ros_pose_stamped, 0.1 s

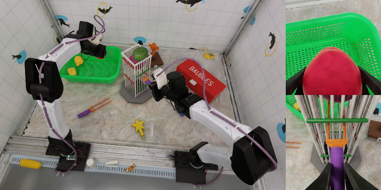R 295 -69 185, 62 60 -51, 70 -71 0, 18. L 515 238 157, 58 -12 -80, -18 -98 2, 63. Camera -156 -47 829, 52 2 -85, 8 -100 2
right_pose: {position: {x: 0.2954, y: -0.0685, z: 0.1852}, orientation: {x: -0.804, y: -0.328, z: -0.459, w: 0.188}}
right_gripper: {position: 0.0176}
left_pose: {position: {x: 0.5154, y: 0.2379, z: 0.1565}, orientation: {x: 0.946, y: -0.083, z: 0.310, w: 0.037}}
left_gripper: {position: 0.0634}

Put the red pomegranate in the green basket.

right_gripper: {position: 0.0000}
left_pose: {position: {x: 0.5387, y: 0.2430, z: 0.1141}, orientation: {x: 0.948, y: -0.054, z: 0.313, w: 0.019}}
left_gripper: {position: 0.0586}
